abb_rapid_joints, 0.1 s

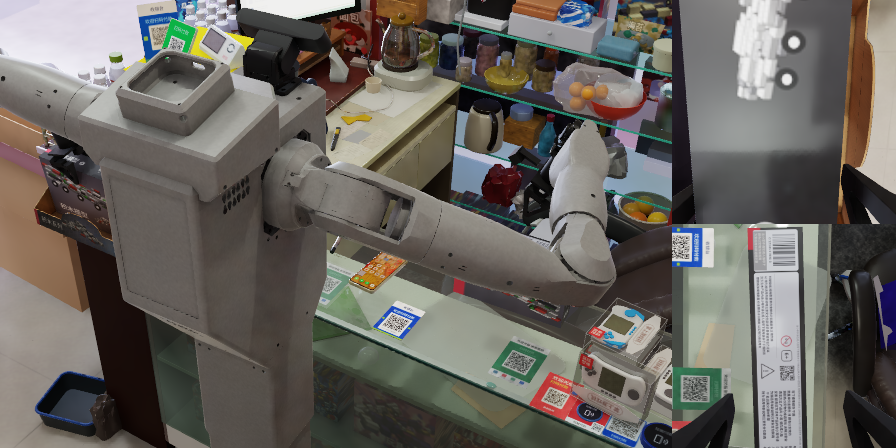R joints -47 -59 47 85 -2 -19 85, 617 -350 293, 2 38 -92, 100 -3 1, 67. L joints 28 101 -69 -77 16 -33 48, 329 750 193, 12 -26 -96, -99 1 -12, 71. Torso joints -90. Base. Head 0 55. Camera -1112 -823 1466, 71 40 -58, 50 -87 0
T_ROB_R: MoveAbsJ [-47.2,-58.8,46.7,85.1,-1.5,-18.6,84.7], vmax, fine, tool0;
T_ROB_R: g_MoveTo 66.9;
T_ROB_L: MoveAbsJ [27.5,100.5,-68.6,-77.4,15.7,-33.5,48.2], vmax, fine, tool0;
T_ROB_L: g_MoveTo 71.4;
Set_torso [-90.3];
Set_base [0.0,0.0,0.0];
Set_head [0.0,54.9];

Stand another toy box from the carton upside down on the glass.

T_ROB_R: g_MoveTo 68.0;
T_ROB_L: MoveAbsJ [27.5,100.6,-68.6,-77.4,15.7,-33.5,48.3], vmax, fine, tool0;
T_ROB_L: g_MoveTo 68.6;
